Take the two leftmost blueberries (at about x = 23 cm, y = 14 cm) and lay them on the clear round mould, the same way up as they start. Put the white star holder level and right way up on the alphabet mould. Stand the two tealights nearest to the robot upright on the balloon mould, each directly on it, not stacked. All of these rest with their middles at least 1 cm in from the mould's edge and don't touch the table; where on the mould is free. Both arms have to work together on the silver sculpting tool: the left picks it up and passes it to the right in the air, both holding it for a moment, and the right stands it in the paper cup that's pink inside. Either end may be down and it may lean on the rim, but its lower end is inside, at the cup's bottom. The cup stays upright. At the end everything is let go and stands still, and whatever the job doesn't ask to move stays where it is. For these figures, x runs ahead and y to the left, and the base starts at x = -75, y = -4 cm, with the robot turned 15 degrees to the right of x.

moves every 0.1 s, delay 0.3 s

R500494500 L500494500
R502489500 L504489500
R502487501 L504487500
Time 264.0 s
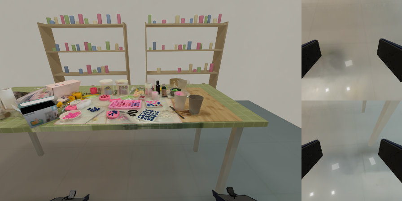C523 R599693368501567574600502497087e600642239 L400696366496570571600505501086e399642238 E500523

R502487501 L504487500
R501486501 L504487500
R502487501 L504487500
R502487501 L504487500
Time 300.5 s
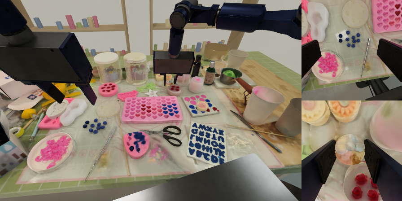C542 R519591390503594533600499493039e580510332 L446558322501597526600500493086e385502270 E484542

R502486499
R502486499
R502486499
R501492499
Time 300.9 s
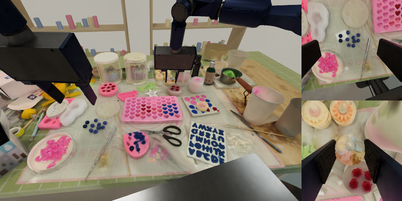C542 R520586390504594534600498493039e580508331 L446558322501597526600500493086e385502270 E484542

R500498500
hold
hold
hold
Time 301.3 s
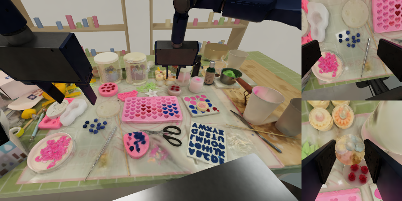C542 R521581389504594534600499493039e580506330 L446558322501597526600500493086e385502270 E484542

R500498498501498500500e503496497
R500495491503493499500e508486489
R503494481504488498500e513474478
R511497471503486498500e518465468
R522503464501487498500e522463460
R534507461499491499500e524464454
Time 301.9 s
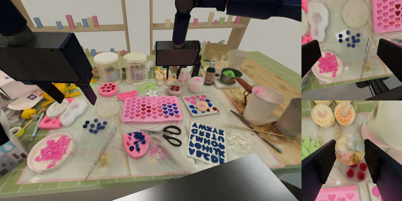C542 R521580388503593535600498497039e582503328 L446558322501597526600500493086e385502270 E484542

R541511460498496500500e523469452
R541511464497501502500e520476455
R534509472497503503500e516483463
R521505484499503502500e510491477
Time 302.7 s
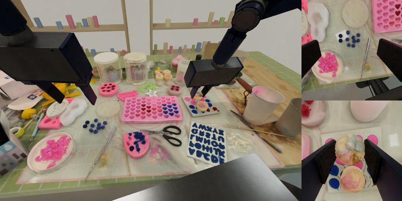C542 R545586361497594533599498514039e597481297 L446558322501597526600500493086e385502270 E484542

hold
R500505500
R500511500
R500509500
R500505500
R500502500500500500514
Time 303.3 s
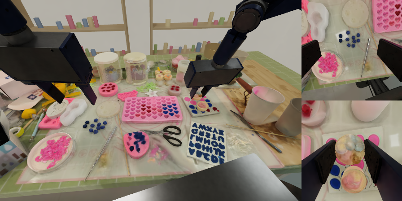C542 R544587361496594534599499514039e597481297 L446558322501597526600500493086e385502270 E484542

R500501500500500500508
hold
hold
hold
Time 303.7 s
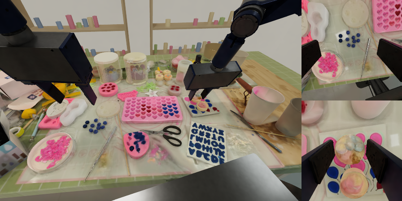C542 R544589361496594533599499514048e597481297 L446558322501597526600500493086e385502270 E484542

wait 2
R501494500
R501488500
R500486500
R499488500
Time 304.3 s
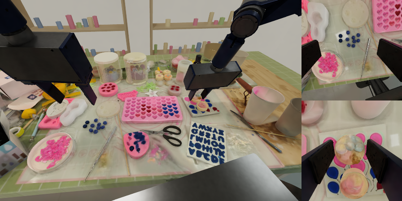C542 R544589361496594533599499514047e597481297 L446558322501597526600500493086e385502270 E484542

R495490501
R491491502
R490491503
R490491503
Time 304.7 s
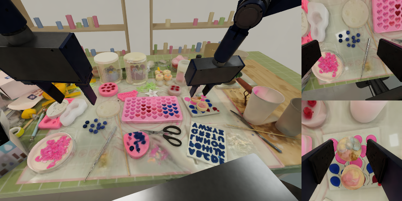C542 R544584361497594533599499513047e598480296 L446558322501597526600500493086e385502270 E484542

R490492502
R493495501
R498498500
hold
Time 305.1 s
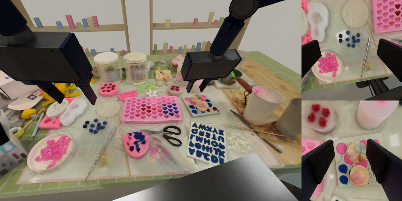C542 R541580362496594534599499513047e596480296 L446558322501597526600500493086e385502270 E484542

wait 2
R494500502500498500500e497502505
R479498507500494498500e489507517
R461498511500490496500e478514531
R447499513499488496500e470522541
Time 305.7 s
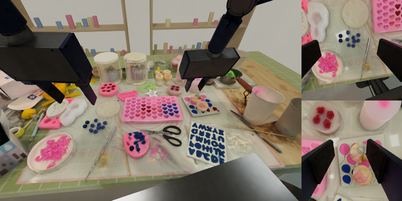C542 R538579362496594534599499514047e594481297 L446558322501597526600500493086e385502270 E484542

R441501512497488497500e465529545
R441505510495491499500e463536545
R447509506493495501500e465540540
R460513503492497500500e469539533
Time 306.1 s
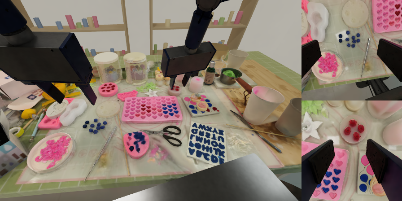C542 R523577366496594533596495526047e587485308 L446558322501597526600500493086e385502270 E484542

R473513501492499500500e476532523
R485510500494501501500e486520513
R495504499e495508505
hold
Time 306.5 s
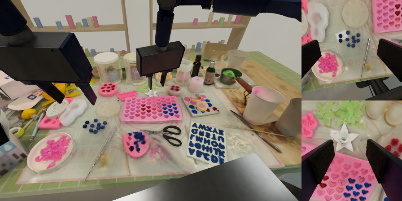C542 R500581369494597522593498536047e572502325 L446558322501597526600500493086e385502270 E484542

hold
hold
hold
R500506501500500500480
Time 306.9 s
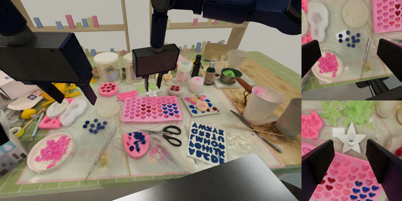C542 R497582369493598519593500536047e568506328 L446558322501597526600500493086e385502270 E484542

R500512503500500500480
R500514502500500500493
R501511502
R500510502
R499511502
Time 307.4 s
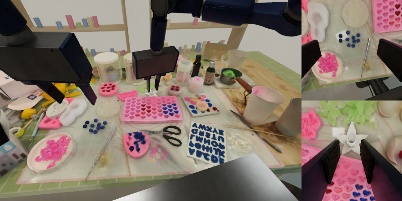C542 R497585369493598519593500536029e568507328 L446558322501597526600500493086e385502270 E484542

R499509502
R500505501
R500503500500500500478
R500501500500500500478
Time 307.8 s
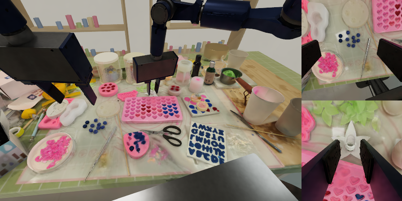C542 R497590370493598519593500536029e569509330 L446558322501597526600500493086e385502270 E484542

R500500500500500500493
R500500500500500500493
R500500500500500500493
R501495503
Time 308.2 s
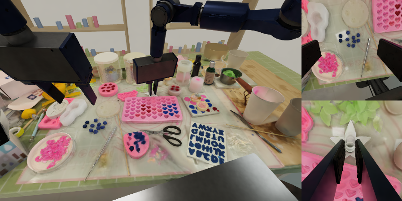C542 R497591370493598519593500536014e568509330 L446558322501597526600500493086e385502270 E484542

R503489505
R503487505
R503487506
R503488505
R503488505
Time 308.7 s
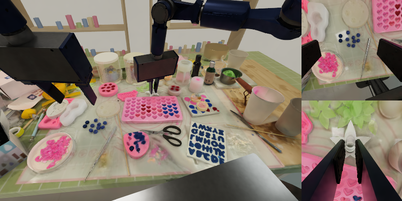C542 R498589372494598519593499536014e568509330 L446558322501597526600500493086e385502270 E484542

R503487506
R502488505
R501494502
hold
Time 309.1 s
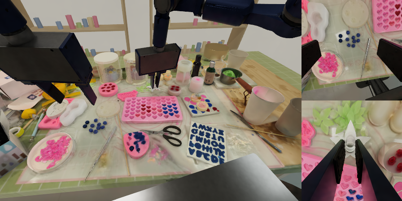C542 R500583375494598519593499536014e569508329 L446558322501597526600500493086e385502270 E484542

hold
hold
R500499499e501499500
R502498496500498500490e505497499
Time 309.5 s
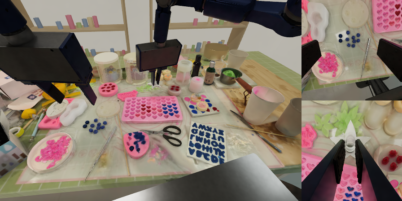C542 R500581376493598519594499535014e568507328 L446558322501597526600500493086e385502270 E484542

R505497491500496500490e511494498
R508495486501496500490e517492497
R511494481501494501490e522490496
R513493476500493501490e526488494
R515494472500493500490e528488493
R518495468500492501490e531488491
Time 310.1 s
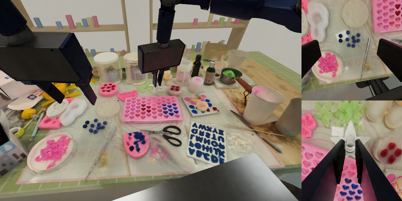C542 R503579370492598519591499541014e574505327 L446558322501597526600500493086e385502270 E484542

R521496462500491501490e536488489
R524497460500491501490e536490487
R526500457500490500490e537491486
R528502455500490500490e537493484
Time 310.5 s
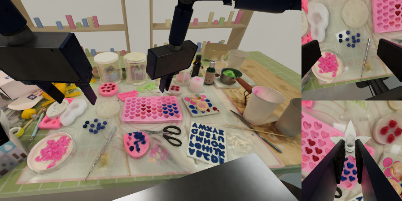C542 R510577357490598518585500552014e586500324 L446558322501597526600500493086e385502270 E484542

R528505455500491500490e536495484
R529507455500491500490e535497483
R529508456500491500490e533499483
R528510459500492500490e530501484
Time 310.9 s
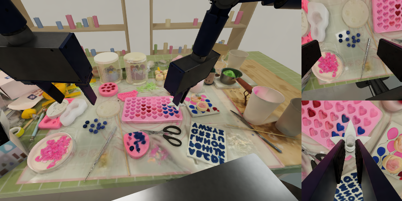C542 R522578338487598516577500564014e602496318 L446558322501597526600500493086e385502270 E484542

R526511464500493500490e526502485
R523511469500494499490e522503487
R518509475501495499490e517503490
R513507482501497500490e513503492
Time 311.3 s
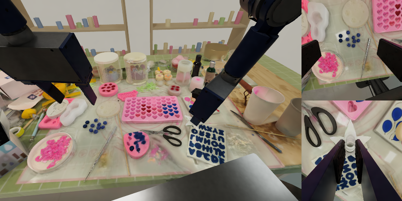C542 R534582320485598514568500573014e615496311 L446558322501597526600500493086e385502270 E484542

R508504490e508502495
R503501497e504501498
hold
hold
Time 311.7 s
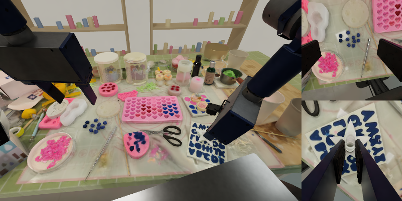C542 R541585311486598513563499577014e622497308 L446558322501597526600500493086e385502270 E484542

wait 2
R500506500
R500511500
R500509500
R500505500
R500502500500499500516
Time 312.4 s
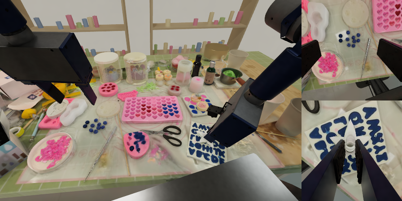C542 R541587310485598513563499577014e622497307 L446558322501597526600500493086e385502270 E484542

R500501500500499500516
R500500500500500500507
hold
hold
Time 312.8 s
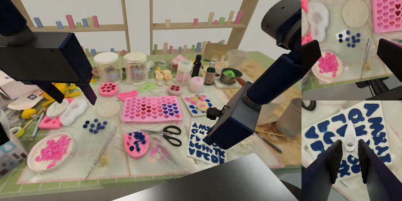C542 R541589310485598513563499577023e622497308 L446558322501597526600500493086e385502270 E484542

hold
R500494500
R500488500
R500488500
R496490500
R491491500
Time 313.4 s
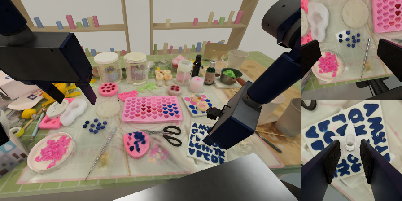C542 R542588310485598513563499578029e622497308 L446558322501597526600500493086e385502270 E484542

R489491501
R489492501
R489491500
R493494500
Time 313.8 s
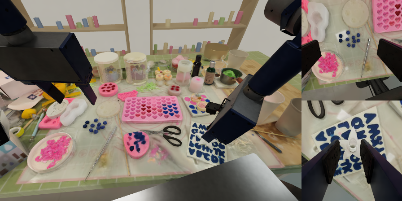C542 R539583311485598513563499578029e621496307 L446558322501597526600500493086e385502270 E484542

R498498500
hold
hold
hold
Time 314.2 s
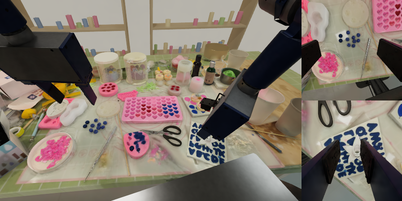C542 R535580311485598513563499578029e617494308 L446558322501597526600500493086e385503270 E484542

L494512505495500501500e502508508
L482539514485502502500e504527523
L474560516478504502500e505541532
L478553509481503501500e505536525
L491525502491501501500e503517511
L499506500
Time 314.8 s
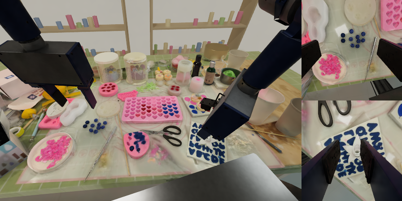C542 R535580311485598513563499578029e617494308 L441568326501599512600500490086e386509275 E484542

hold
hold
hold
L500506500500500500460
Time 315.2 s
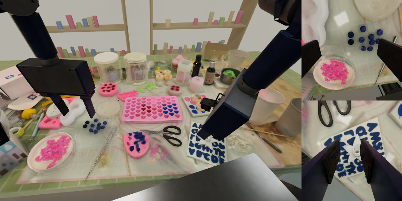C542 R535580311485598513563499578029e617494308 L437579327499600499599501489086e387517281 E484542

L500512500500500500460
L500514499500500500460
L501514500500500500471
L501514500500500500488
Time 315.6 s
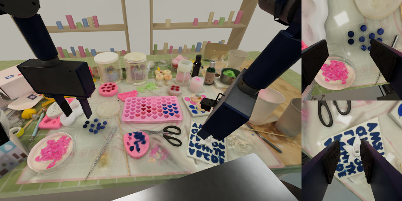C542 R535580311485598513563499578029e617494308 L437580327499600499599501488057e387517281 E484542

L500514500
L500514500
L500514500
L500508500
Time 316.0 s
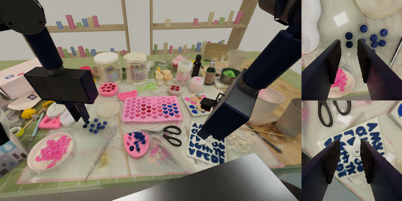C542 R535580311485598513563499578029e617494308 L438585327500600499599500488023e386520282 E484542

L500508500
L500510500
L500508500
L500505500
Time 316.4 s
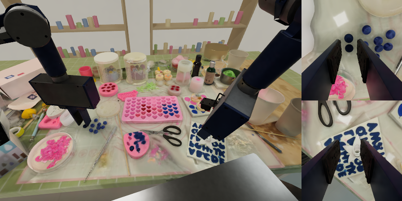C542 R535580311485598513563499578029e617494308 L438590327500600499599500488022e384522282 E484542

L500504500
L500503500500500500486
L500501500500500500486
L500500500500500500495
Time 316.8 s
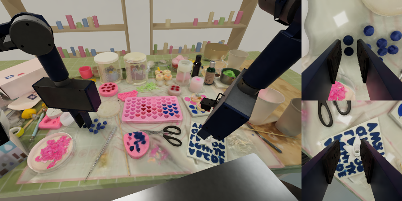C542 R535580311485598513563499578029e617494308 L438593327500600499599500488022e384523283 E484542

hold
hold
hold
L501494501
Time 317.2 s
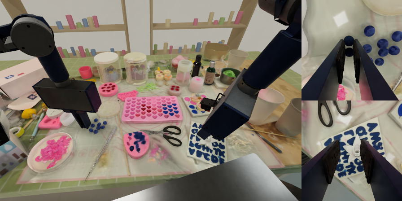C542 R535580311485598513563499578029e617494308 L438594327500600499599500487010e384523283 E484542

L501488502
L502487502
L502487502
L501486502
L501486501
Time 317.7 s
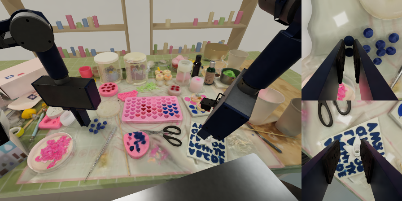C542 R535580311485598513563499578029e617494308 L438592327500600500599500488010e384523283 E484542

L501492500
L501498500
hold
hold
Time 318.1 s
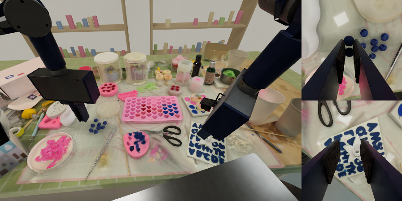C542 R535580311485598513563499578029e617494308 L438586328499600500599501489010e387520282 E484542

hold
L502500503e503500501
L508501510499502500500e513502505
L514503517499503500500e525504508
L519505523499504500500e534505510
L521506524499505500500e540507509
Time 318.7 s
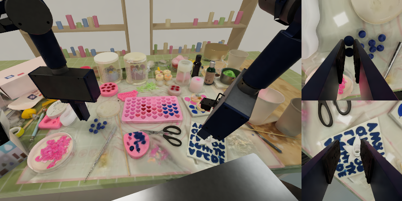C542 R535580311485598513563499578029e617494308 L440585330500600500599500488010e389520283 E484542

L523506523500505500500e541509508
L521504521501504500500e538510505
L517503516501504500500e530508503
L511502508e518505501
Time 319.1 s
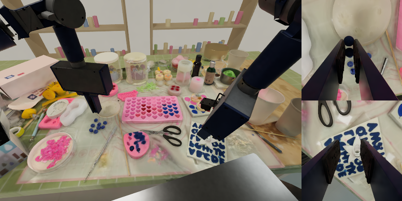C542 R535580311485598513563499578029e617494308 L448586339500600499598499481010e403522286 E484542

L504501502e504502500
hold
hold
hold
